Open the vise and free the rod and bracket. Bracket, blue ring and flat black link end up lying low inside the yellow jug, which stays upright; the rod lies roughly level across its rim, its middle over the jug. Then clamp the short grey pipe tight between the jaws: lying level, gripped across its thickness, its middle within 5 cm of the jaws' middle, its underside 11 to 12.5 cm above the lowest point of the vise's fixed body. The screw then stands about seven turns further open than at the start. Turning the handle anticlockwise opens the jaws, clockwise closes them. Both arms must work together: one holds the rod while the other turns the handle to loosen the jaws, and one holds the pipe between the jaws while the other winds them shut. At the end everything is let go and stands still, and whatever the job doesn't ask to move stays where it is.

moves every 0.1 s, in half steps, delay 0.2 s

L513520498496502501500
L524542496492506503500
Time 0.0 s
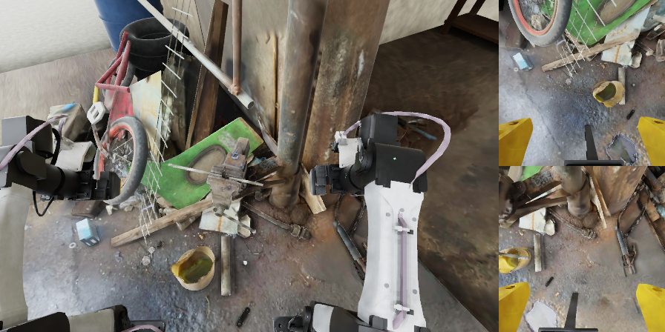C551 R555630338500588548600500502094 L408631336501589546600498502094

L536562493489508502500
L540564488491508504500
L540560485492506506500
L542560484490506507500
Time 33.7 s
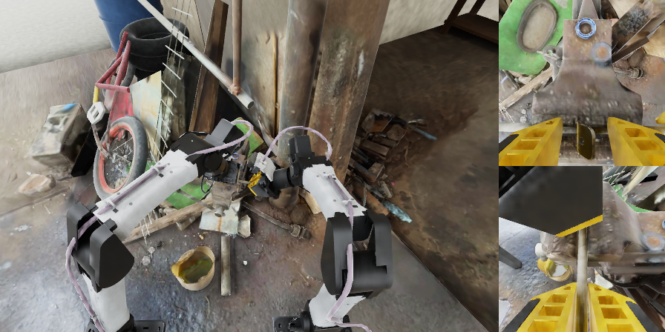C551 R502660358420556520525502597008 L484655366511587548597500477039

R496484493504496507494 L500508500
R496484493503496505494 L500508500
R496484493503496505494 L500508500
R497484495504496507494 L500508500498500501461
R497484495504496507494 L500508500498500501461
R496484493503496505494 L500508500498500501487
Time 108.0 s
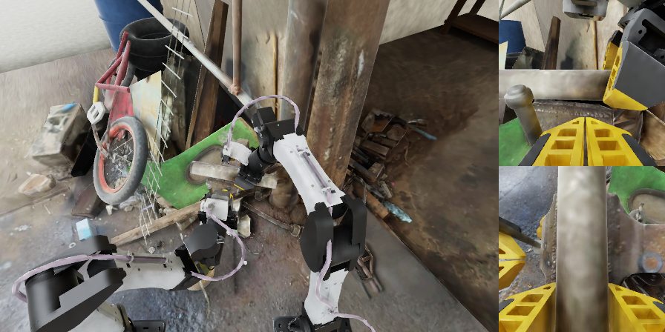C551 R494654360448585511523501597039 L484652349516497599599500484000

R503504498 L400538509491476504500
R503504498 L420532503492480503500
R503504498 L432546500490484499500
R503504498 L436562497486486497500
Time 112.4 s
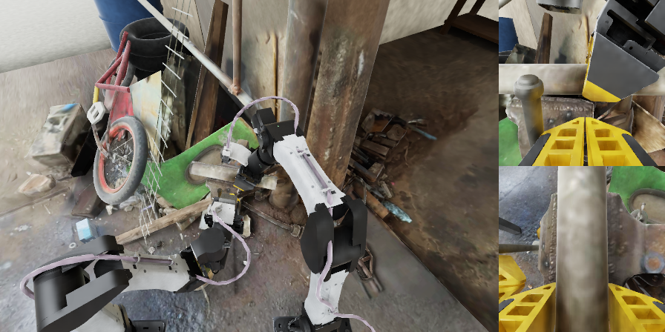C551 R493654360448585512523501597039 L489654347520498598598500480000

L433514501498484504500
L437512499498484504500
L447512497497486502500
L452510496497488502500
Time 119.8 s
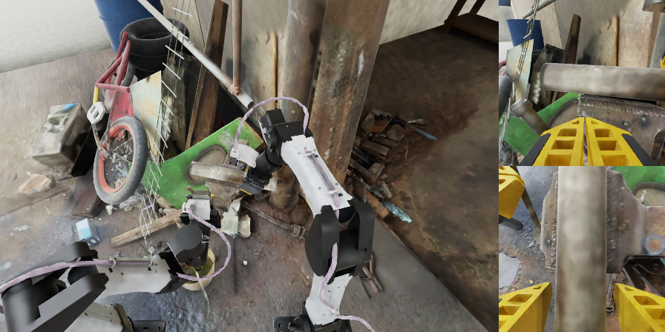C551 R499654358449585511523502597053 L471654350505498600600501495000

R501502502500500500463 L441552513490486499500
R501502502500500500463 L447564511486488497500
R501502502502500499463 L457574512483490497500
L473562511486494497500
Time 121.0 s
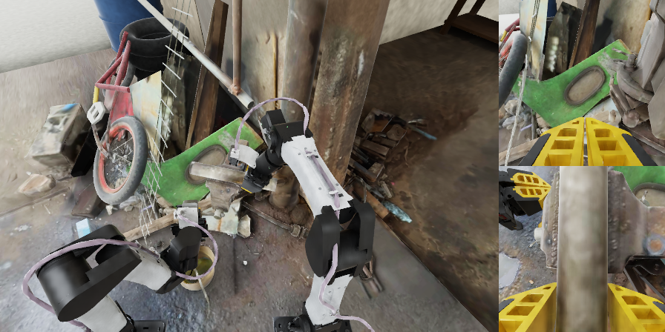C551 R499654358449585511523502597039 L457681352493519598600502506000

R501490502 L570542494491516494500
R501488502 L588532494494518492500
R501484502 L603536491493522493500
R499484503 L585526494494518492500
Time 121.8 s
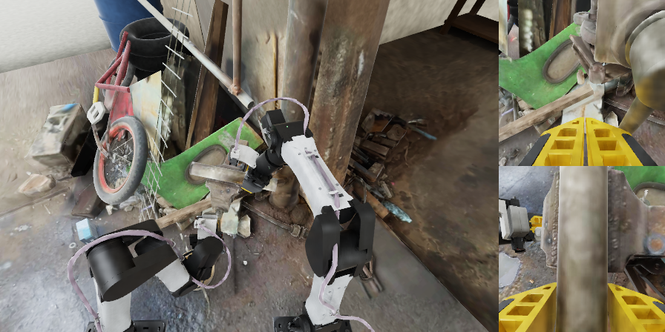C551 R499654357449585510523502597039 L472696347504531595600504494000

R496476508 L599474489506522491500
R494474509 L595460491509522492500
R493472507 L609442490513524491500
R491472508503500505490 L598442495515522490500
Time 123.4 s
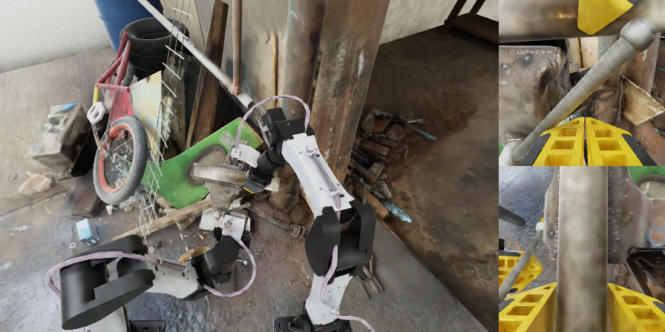C551 R501653356452587509524503597039 L496668341527509596596502472000

R487476509506498508490 L441444520512482499500
R487476509506498508490 L428464519509480503500
R487476509504498507490 L415466521508478502500
R487478509504498507490 L433472516507480503500
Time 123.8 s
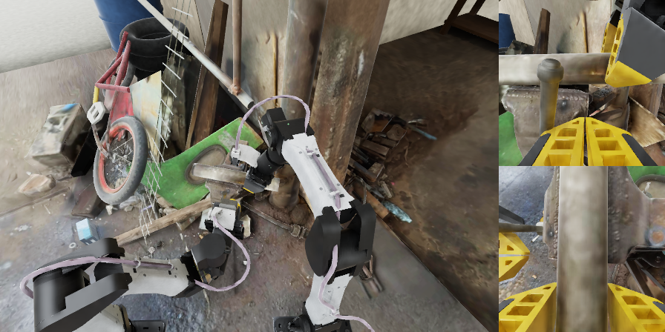C551 R501653356452587509524503597039 L491657344522501597597499478000

R488484503502498506490 L436488516504482502500
R490490499499498506490 L429506516499482503500
R489490498499498506490 L415520521498478504500
R490490499500498507490 L438512515498484501500
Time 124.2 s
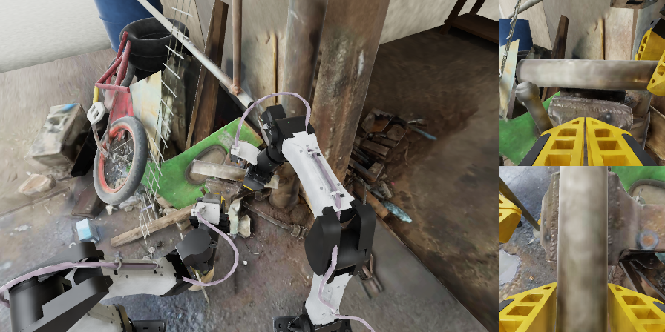C551 R500651358451587511524501597039 L477654347511498599599500489000

R489488498502498506490 L450526512494486499500
R489488498502498506490 L452540511491488497500
R489490498500498507490 L443556512486486497500
R489490498500498507490 L461546510489490498500
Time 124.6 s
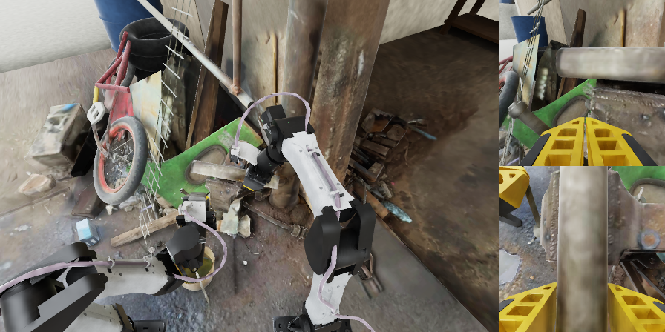C551 R500651358452587511524501597039 L466658350501501600600502499000

R489488498500498507490 L480558506488496496500
R489488498500498507490 L492574506483500497500
R489488498502498506490 L491598504480500499500
R489488498502498506490 L495574503483500497500
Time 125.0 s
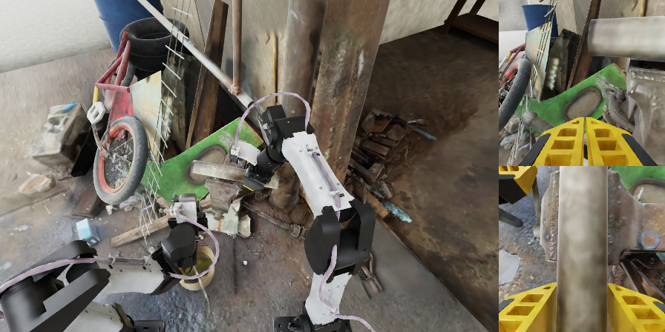C551 R500651358452587511524501597039 L458665351494507600600501506000

R489488498500498507490 L513574498483504497500
R489490498500498507490 L528576495482508495500
R489490498500498507490 L539590493481510496500
R489488498500498507490 L537568494485510496500
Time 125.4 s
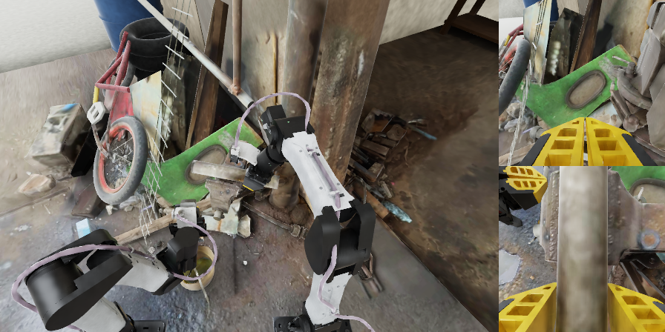C551 R500651358452587511524501597039 L457676351493515599600502507000

R489488498500498507490 L558552493488514493500
R489488498502498506490 L577542492492518491500
R489490498502498506490 L591550489490522492500
R489490498500498507490 L579538495491518494500
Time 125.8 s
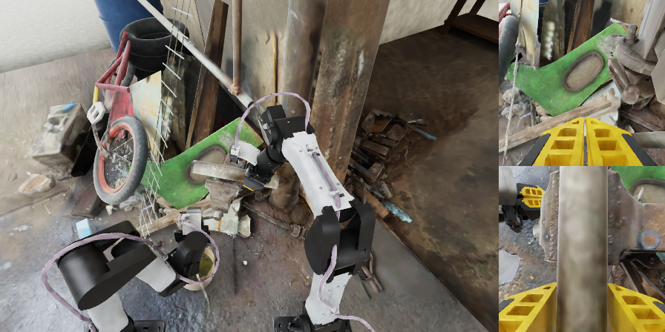C551 R500651358452587511524501597039 L459688349494525597600504505000

R488490496500498507490 L587522493496520493500
R488488496500498507490 L597510490498522494500
R488488496502498506490 L615508485498526494500
R488488496500498507490 L599502489500522493500
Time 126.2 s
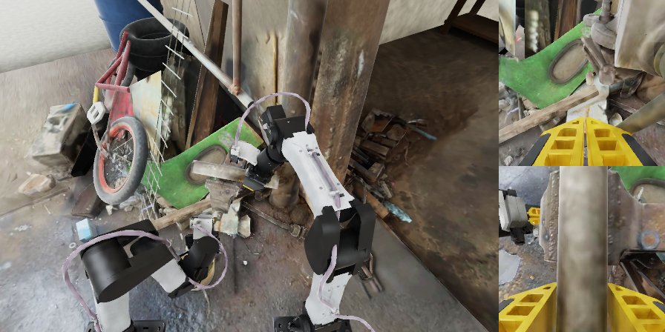C551 R500651358452587511524501597039 L468696347502531595600504497000

R488490496500498507490 L599486489504522492500
R488490496500498507490 L600472488507522493500
R488490496500498507490 L613460485509526492500
R489490495500498507490 L598460492509522492500
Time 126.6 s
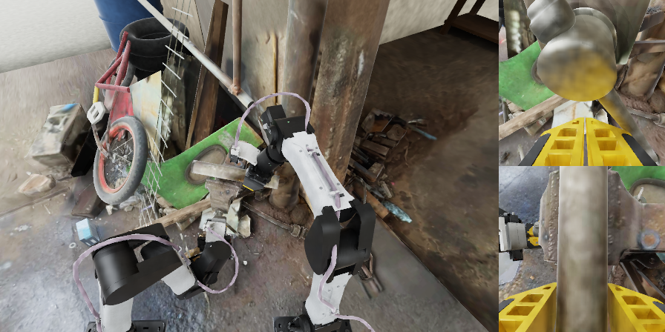C551 R500651358452587511524501597039 L478696345510531594599504489000

R489490495500498507490 L589440496513520491500
R489490495 L583422498518518491500
R491490497 L586400495521518488500
R491490497 L578402498520516487500
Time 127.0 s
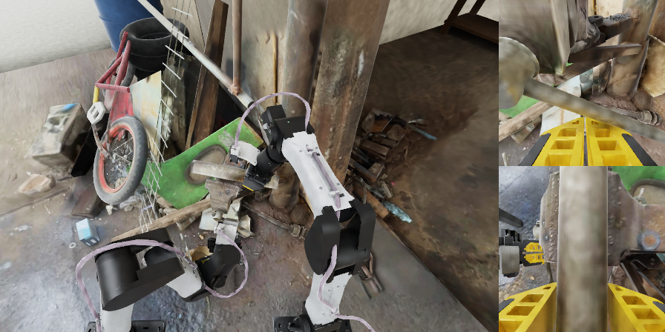C551 R500651358451587511524502597039 L488693342518529594598504480000

R491490497 L562388502523512484500
R491490497 L545382503526508485500
R491490497 L537370504528506484500
R492490496 L534384504524504486500
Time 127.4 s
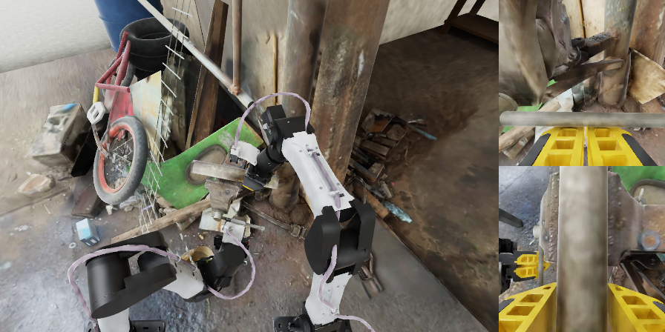C551 R500651358451587510524502597039 L495685341524523594597505474000

R493492497 L513380508526500485500
R496492498 L493382512525494488500
R499494498 L477378516525490488500
R499494498 L474402515521488491500
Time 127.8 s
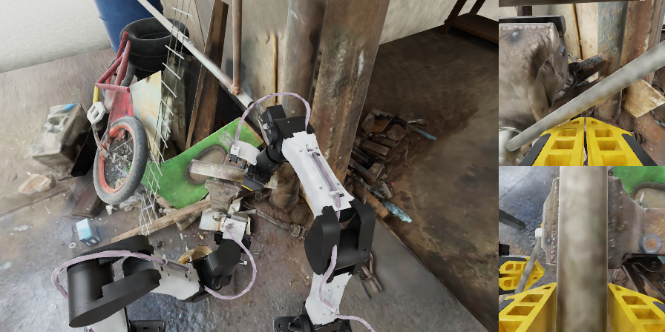C551 R499651357449586510523502597039 L496673340527513595596503472000

R499494498 L453426520518484495500
R499494498 L438444522514480500500
R499494498 L424450522513478501500
R499494498 L437456518510482501500
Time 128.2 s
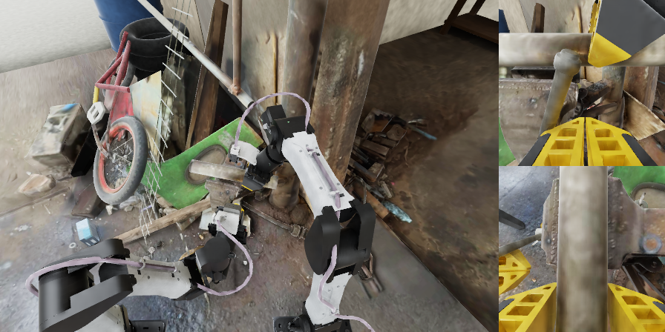C551 R499651357449586510523503597039 L492659342524502597597500476000

R499494498 L445474515507484500500
R499494498 L451490513504486502500
R499494498 L453498512502486503500
R499494498 L456496510502488503500
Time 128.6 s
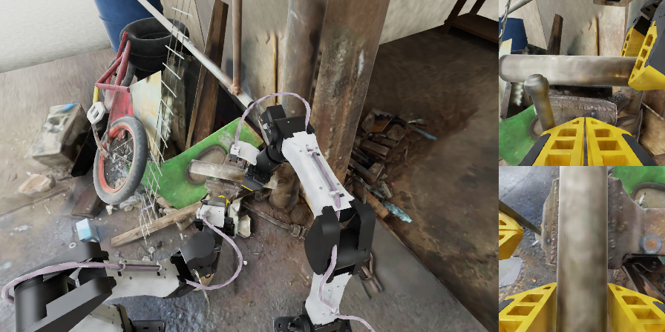C551 R499651357449586510523503597039 L482654345515498599599499485000

R499494498 L466496506501490502500
R499494498 L473494506501492502500
R501494497 L477494506501494502500
R502496499 L477498506501494502500
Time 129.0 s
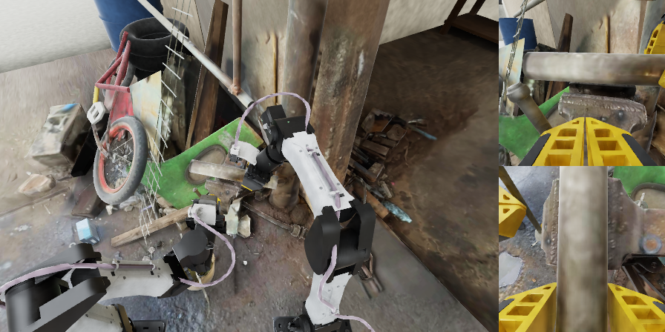C551 R499651357449586510523503597039 L476654346510498600600500490000

R502496499 L479498504501494502500
R501496497 L480500506
R501496497 L486496504
R501496497 L492496503
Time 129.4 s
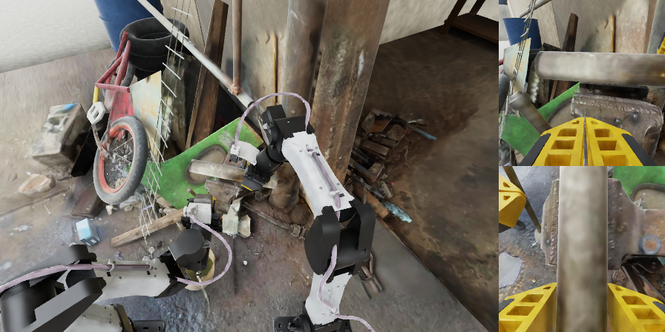C551 R499651357449585510523502597039 L472654347507499600600501493000

R501496497 L500494500
R501496497 L500494500
R501496497 L500494500
R501496497 L503494501
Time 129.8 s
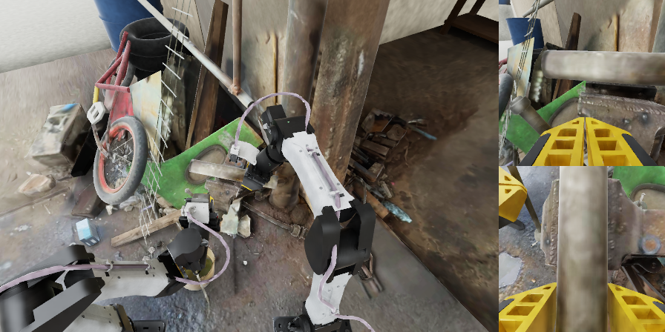C551 R499651357449585510523502597039 L471655347505499600600501495000

R501496497 L503494501
R502496499 L503496501
R502496499 L503496501
L503496501
L503496501
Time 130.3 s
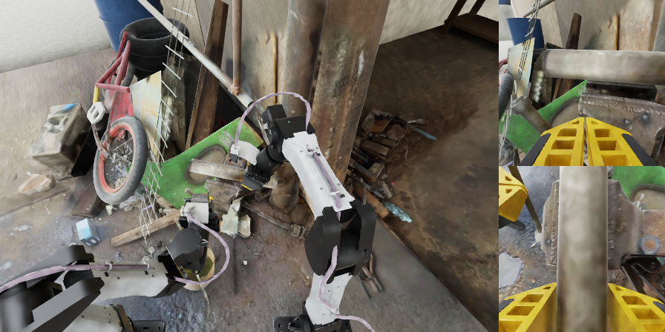C551 R499650357449585510523502597039 L470655347505499600600501495000

L503496501
L503496501
hold
hold
L477514506496494501500
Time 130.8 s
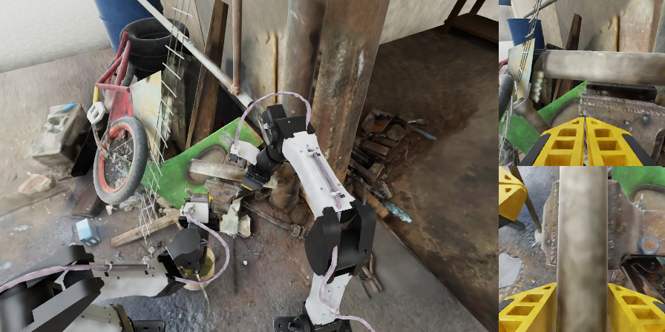C551 R499650357449585511523502597039 L470654347505498600600500495000

L452530511493488500500
L441552513488486501500
L446568512484486498500
L455576511482488495500
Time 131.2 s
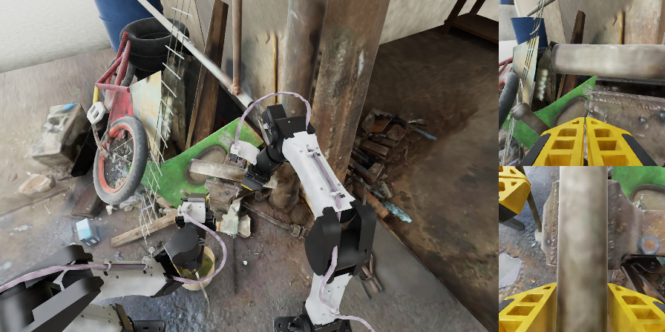C551 R499650357449585511523502597039 L467656348503500600600502497000

L471566507485492496500
L485576503482496495500
L500586500481500496500
L503602501478502496500
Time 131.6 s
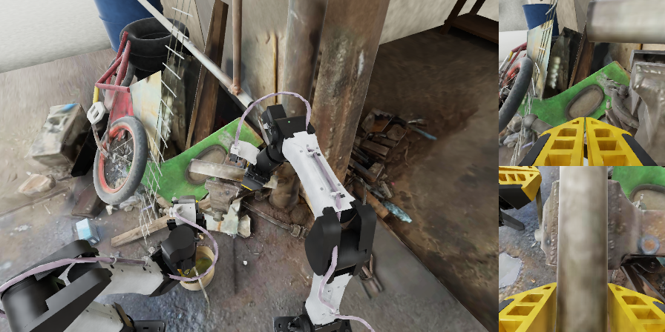C551 R499650357449585511523502597039 L458666350494507600600502506000

L503580498482502495500
L520576494482506495500
L535574491482508495500
L548584489479512495500
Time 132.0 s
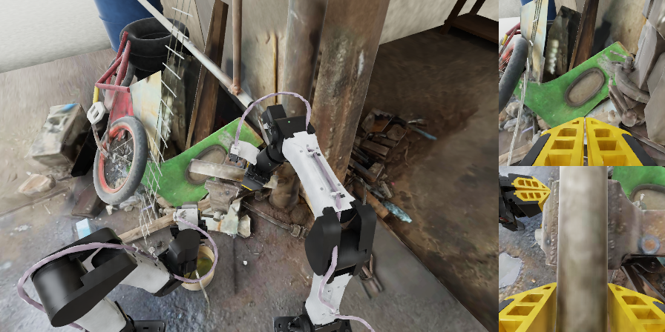C551 R499650357449585510523502597039 L457679350494517598600503506000

L549562491486510493500
L567546492489514491500
L585536491493516490500
L599538486492520491500
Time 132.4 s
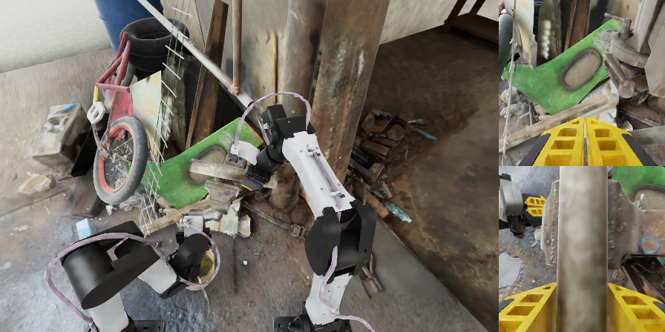C551 R499650357449585510523502597039 L461691348497527596600505502000

L584528492494516492500
L587510490497518492500
L595500487500520493500
L611492483502524492500
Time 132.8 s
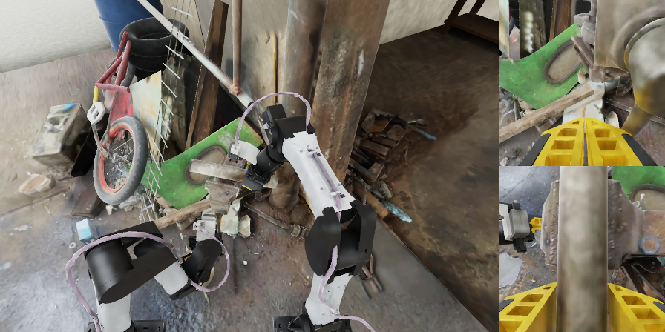C551 R499650357449585510523502597039 L471696346505531595600504494000

L599490486502522492500
L608460485508524490500
L620434482513526491500
L619390483523526487500
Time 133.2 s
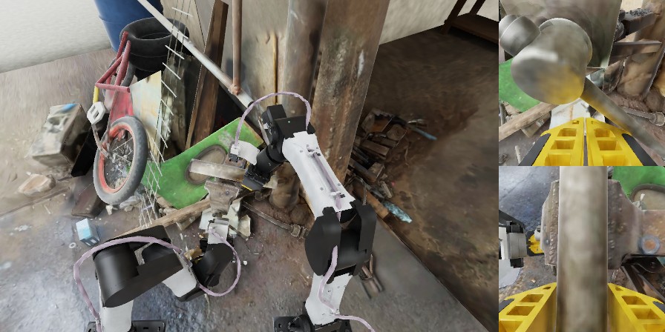C551 R499650357449585510523502597039 L481695343513530594599504485000

L607350491532522483500
L574370499527514482500
L539360505529506483500
L511348509532498483500
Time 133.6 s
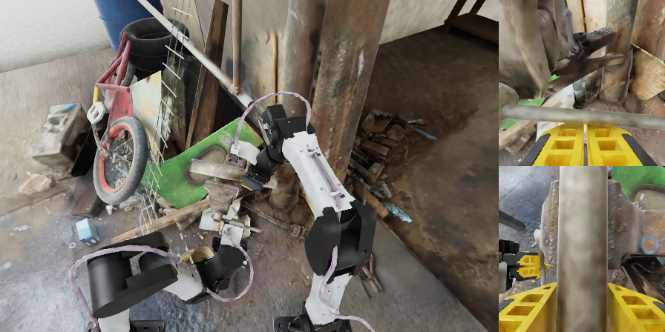C551 R499650357449585510523502597039 L494685340524523594596505474000

L472336516535490484500
L435338522534480487500
L410390527524474496500
L400446526514472503500
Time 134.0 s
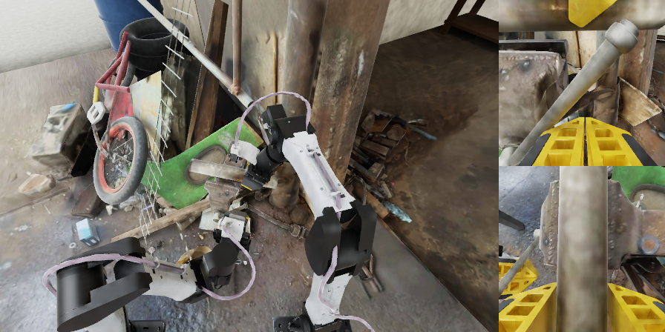C551 R499650357449585510523502597039 L497668340528509595596501472000

L405478523506474506500
L431488515503480505500
L433500516499480503500
L429518516495480503500
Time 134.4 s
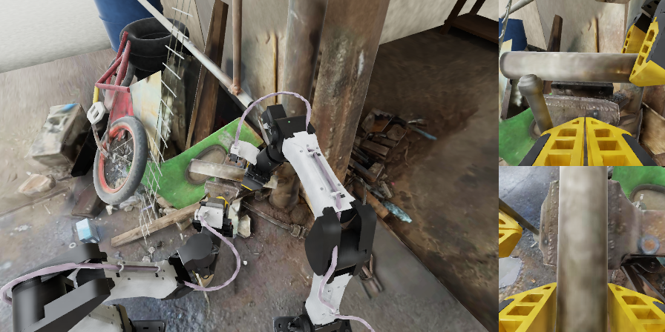C551 R499650357449585510523502597039 L482654344517498599599500483000

L416530518492478503500
L434524513496482501500
L446536510492486496500
L453552510488488496500
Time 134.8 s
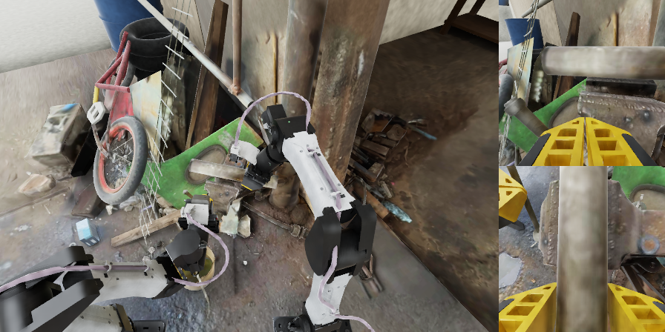C551 R499650357449585510523502597039 L469656347505500600600503495000

L447568511485486496500
L462560508485490496500
L480574506483494497500
L494582502482498495500
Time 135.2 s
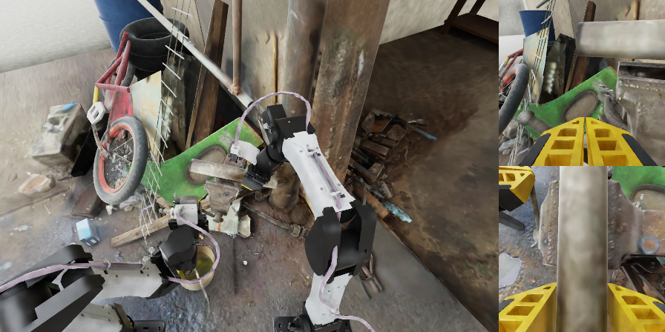C551 R499650357449585510523502597039 L459662349496505600600502504000

L496600501478500496500
L497578499482500495500
L515572497483504492500
L532576493483506492500
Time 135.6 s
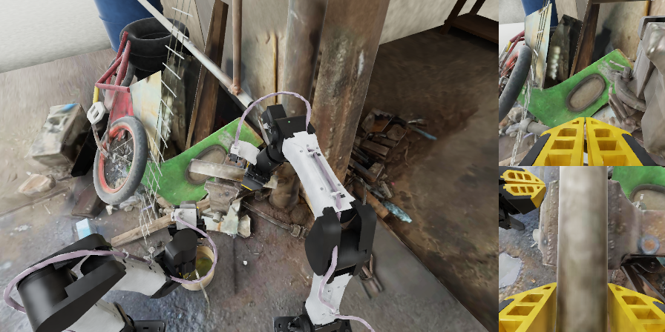C551 R499650357449585510523502597039 L457675349494514599600504506000

L542586491479510495500
L540566492484510494500
L560546493489512491500
L581538491492516491500
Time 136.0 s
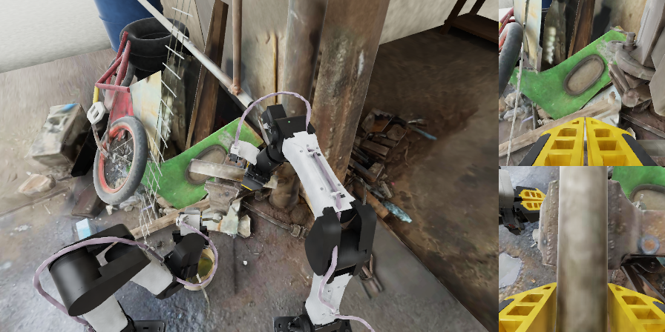C551 R499650357449585510523502597039 L458687348495524597600505504000

L598544488492520491500
L581532491493516490500
L583516490496516491500
L595506487497520492500
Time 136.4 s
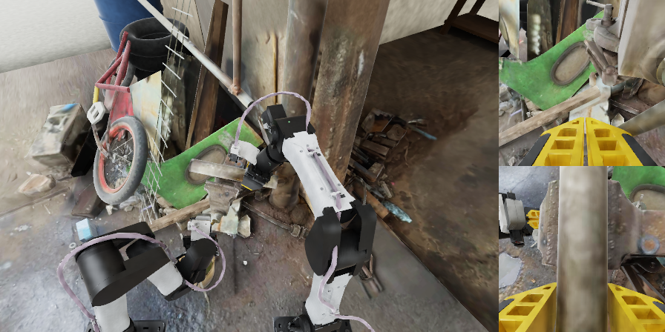C551 R499650357449585510523502597039 L467694346502530595600505496000

L611500483500524493500
L598498488500520493500
L610470484506524491500
L625442481512528489500
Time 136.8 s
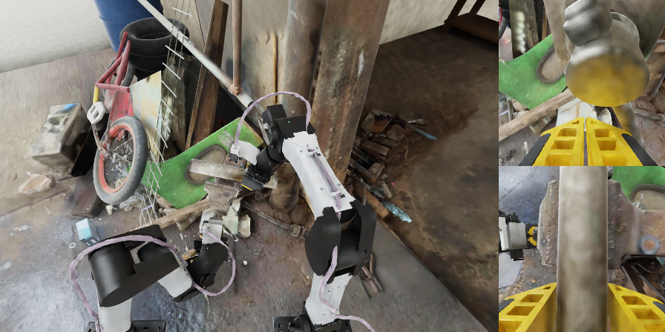C551 R499650357449585510523502597039 L477696343509531595599504489000

L626400480523528487500
L615362485529524486500
L579380495524514486500
L545362503529506483500
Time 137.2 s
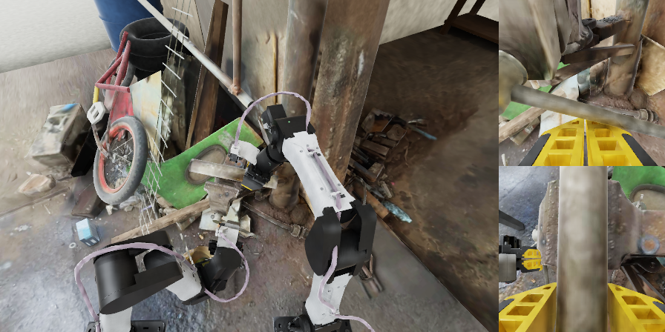C551 R499650357449585510523502597039 L491691339522527594597505476000

L517352508532500483500
L480336513535492484500
L446332520536482485500
L419380526527476494500
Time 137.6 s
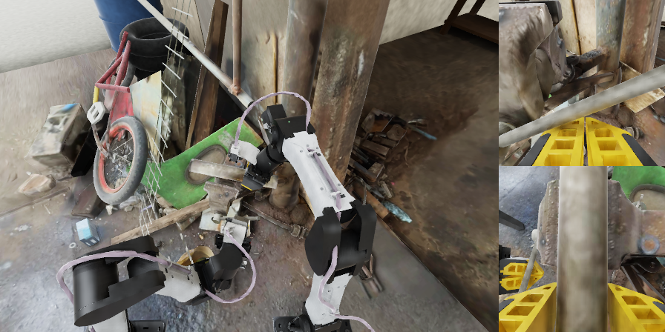C551 R499650357449585510523502597039 L497674338528514595596502471000

L404438526515472504500
L406472522507474507500
L431482515503480505500
L432494517501480502500
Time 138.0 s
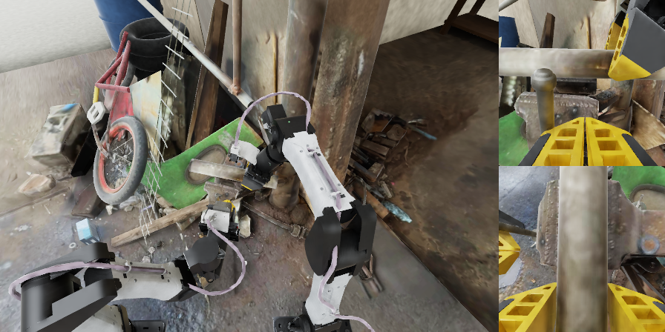C551 R499650357449585510523502597039 L487655342521498598598498479000

L426510518497478502500
L412524520495476503500
L432518514496482501500
L442532510492484498500
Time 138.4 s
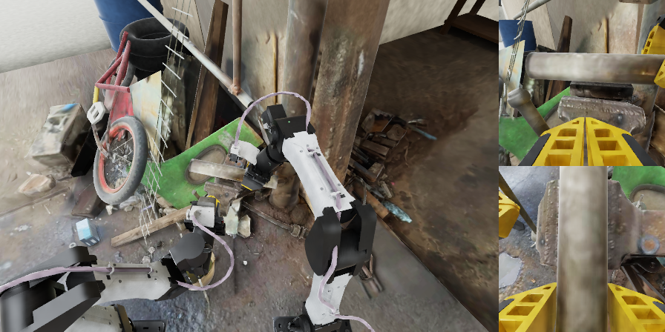C551 R499650357449585510523502597039 L476653344511498599599500489000

L449546510489486498500
L440562511485484496500
L456554510488488496500
L474568505485494496500
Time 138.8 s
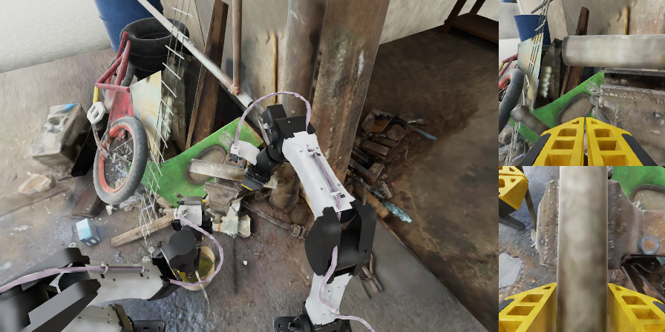C551 R499650357449585510523502597039 L463659347500502600600502500000

L488584503481498496500
L488598503478498496500
L492576503482498495500
L511574498484502494500
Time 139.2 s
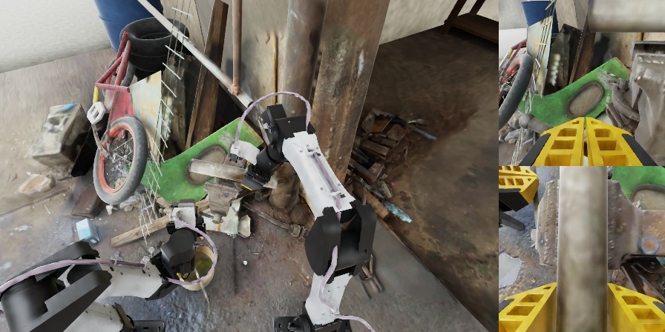C551 R499650357449585510523502597039 L457667348494508599600503506000

L527578494483506492500
L537592490479508495500
L535572491484508494500
L554554490487512492500
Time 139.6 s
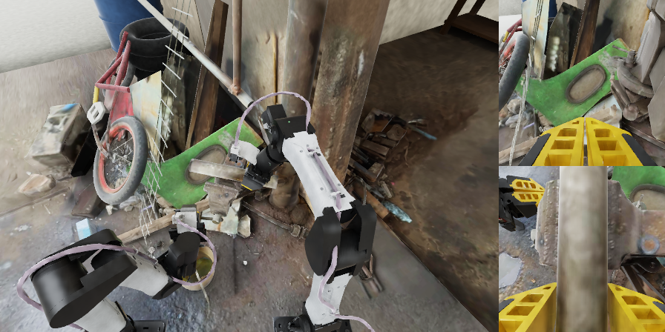C551 R499650357449585510523502597039 L457682348494519598600504506000

L573544490489516491500
L589548489489518491500
L577536492492516491500
L584522489496518491500
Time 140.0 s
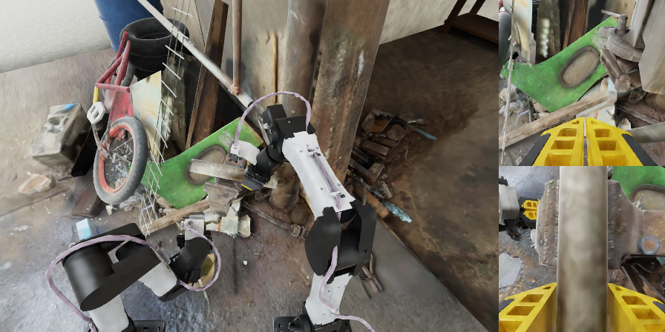C551 R499650357449585510523502597039 L462692346498528596600505500000

L595512487497520492500
L611510483498524494500
L598504488497520492500
L593486488502520492500
